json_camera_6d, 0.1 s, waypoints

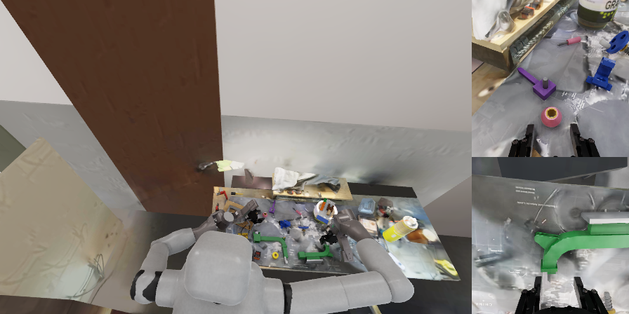R 488 461 1118, -5 68 73, -100 -2 -5, 43. L 146 347 1236, 79 9 60, 38 70 -61, 47. Camera 1193, 2 -65 -76
{"right": {"position": [0.488, 0.461, 1.118], "rotation": [0.019, 0.729, -0.685, -0.999, -0.021, -0.050], "gripper": 0.043}, "left": {"position": [0.146, 0.347, 1.236], "rotation": [0.476, -0.709, -0.520, 0.381, 0.699, -0.605], "gripper": 0.047}}

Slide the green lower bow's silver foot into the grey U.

{"right": {"position": [0.496, 0.464, 1.114], "rotation": [0.029, 0.715, -0.698, -0.999, 0.001, -0.041], "gripper": 0.042}, "left": {"position": [0.147, 0.347, 1.236], "rotation": [0.473, -0.710, -0.522, 0.389, 0.700, -0.599], "gripper": 0.048}}
